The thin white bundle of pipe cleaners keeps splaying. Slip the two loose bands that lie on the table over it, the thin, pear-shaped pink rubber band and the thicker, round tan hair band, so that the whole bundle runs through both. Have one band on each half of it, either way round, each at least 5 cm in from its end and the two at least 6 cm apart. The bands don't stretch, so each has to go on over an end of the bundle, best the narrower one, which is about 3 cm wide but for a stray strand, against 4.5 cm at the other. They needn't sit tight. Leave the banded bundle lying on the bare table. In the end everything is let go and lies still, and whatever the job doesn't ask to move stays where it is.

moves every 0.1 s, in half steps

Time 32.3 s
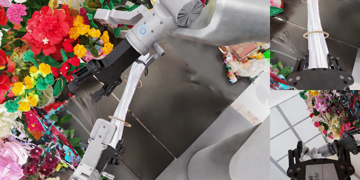C575 R474668291428540443552585494069e600648316 L488711274530571563591498460037e493621169

L568580515498506504490
L564576516500506503490
Re497504484 L548566522
Re497504481 L536558527
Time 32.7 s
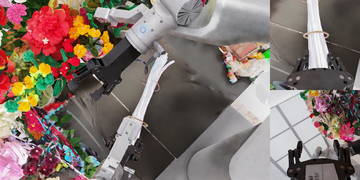C575 R474668291428540443552585494069e600649315 L498725277530573562590500457037e498630174

L525548532
L522546531
L515536524
L512530516
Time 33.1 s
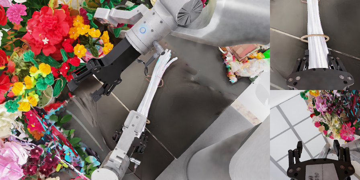C575 R474668291428539443552585493069e599649314 L501734283530573562590500457037e501636181

L507520508
L505512503
L503506500
L504502502
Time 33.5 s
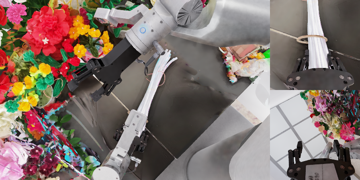C575 R474668291428539443552585493069e599649314 L502736283530573562590500457037e501637183

hold
hold
hold
hold
hold
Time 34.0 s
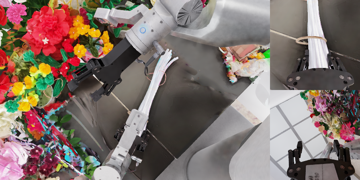C575 R474668291428539443552585494069e599649314 L502736284530572562590500457037e501638183

hold
hold
hold
L500500500498500501527
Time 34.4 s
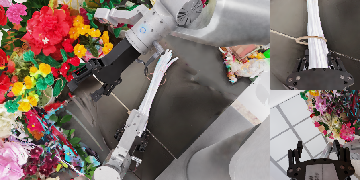C575 R474668291428540443552585494069e599649314 L502736283530573562590500457037e501637183

L500500500498500501527
L500498500500502500523
L499500498500502500507
hold
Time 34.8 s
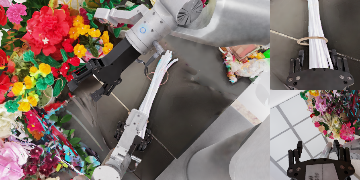C575 R474668291428540443552585494069e599649314 L502736284530572562590500456062e501637183

hold
hold
L500494494
L498486491
L494464487
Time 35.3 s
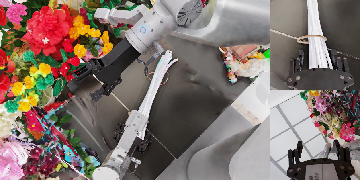C575 R474668291428540443552585494069e599649314 L502734282530573561590500456062e500636181

L490448482500498500500
L489436475500496500500
L492430472500494500500
L491422468501492502500
